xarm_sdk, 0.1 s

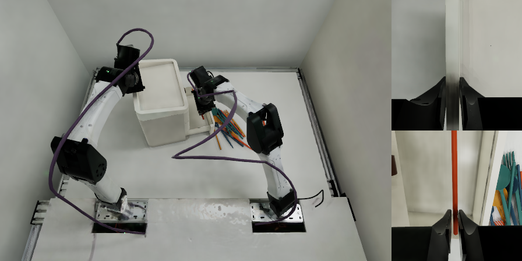R 418 -12 94, 37 18 -91, 29 -95 -7, 7. L 415 254 262, 69 18 -70, 25 -97 0, 15. Camera -175 12 950, 50 0 -87, 1 -100 0
right.set_servo_cartesian([417.7, -12.3, 94.2, -175.7, -23.7, 15.3])
right.set_gripper_position(62)
left.set_servo_cartesian([414.6, 254.1, 262.2, -179.7, -45.3, 14.1])
left.set_gripper_position(143)

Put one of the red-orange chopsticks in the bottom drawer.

right.set_servo_cartesian([422.1, -8.9, 65.4, -176.8, -25.0, 13.6])
right.set_gripper_position(0)
left.set_servo_cartesian([415.8, 255.0, 255.4, -179.6, -44.1, 14.5])
left.set_gripper_position(0)
